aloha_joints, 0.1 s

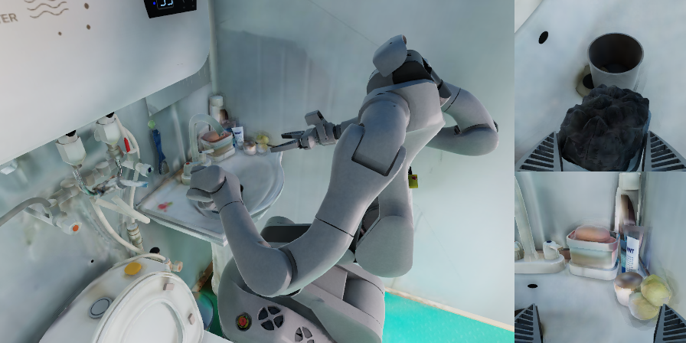R joints -144 5 9 -165 5 -24 6, 350 -268 238, 92 -2 -38, -3 -100 -1, 119. L joints 53 45 31 -122 -4 56 -57, 463 41 99, 20 -57 -79, -96 -28 -4, 85. Camera 28 752 824, 31 -76 -56, -93 -38 0
[0.924, 0.788, 0.534, -2.124, -0.066, 0.969, -1.000, 0.71, -2.507, 0.090, 0.149, -2.885, 0.083, -0.419, 0.102, 0.99]

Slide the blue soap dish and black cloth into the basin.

[0.923, 0.788, 0.534, -2.123, -0.067, 0.966, -1.001, 0.54, -2.507, 0.090, 0.149, -2.885, 0.083, -0.419, 0.102, 0.99]
